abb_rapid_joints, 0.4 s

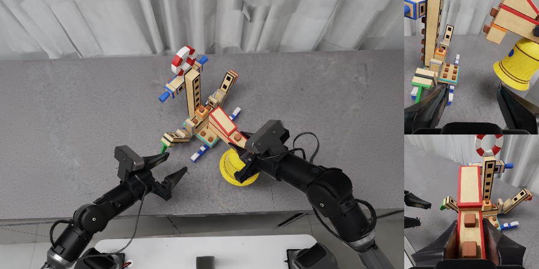R joints 32 60 -73 17 46 -15, 255 -86 285, 65 60 -46, 67 -74 -1, 31. L joints -30 51 -42 -54 23 37, 236 73 199, 61 -73 -32, -65 -69 32, 66. Camera -6 -8 888, 42 1 -91, -2 -100 -2
T_ROB_R: MoveAbsJ [31.7,59.6,-73.2,17.0,45.8,-15.4], vmax, fine, tool0;
T_ROB_R: g_MoveTo 31.2;
T_ROB_L: MoveAbsJ [-30.0,50.8,-42.2,-53.9,22.6,37.0], vmax, fine, tool0;
T_ROB_L: g_MoveTo 65.8;

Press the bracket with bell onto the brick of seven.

T_ROB_R: MoveAbsJ [31.9,59.5,-72.5,16.8,45.5,-14.9], vmax, fine, tool0;
T_ROB_R: g_MoveTo 0.0;
T_ROB_L: MoveAbsJ [-22.2,55.9,-53.0,-63.0,33.5,42.1], vmax, fine, tool0;
T_ROB_L: g_MoveTo 66.4;
